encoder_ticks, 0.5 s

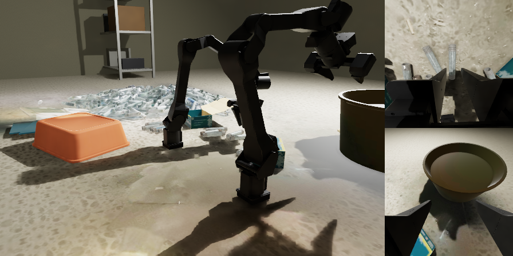R joints 1 70 74 -45 0 0, 351 -222 289, 76 1 -65, 2 -100 0, 86. L joints -13 100 69 -60 0 -3, 292 162 65, -1 1 -100, -19 -98 -1, 28. Camera -483 -732 389, 49 82 -28, 86 -51 0
2059,2844,2896,1535,2048,2051,86,1896,3181,2831,1362,2043,2017,28

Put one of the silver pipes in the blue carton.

2059,2844,2896,1535,2048,2051,86,1896,3205,2769,1454,2042,1999,28
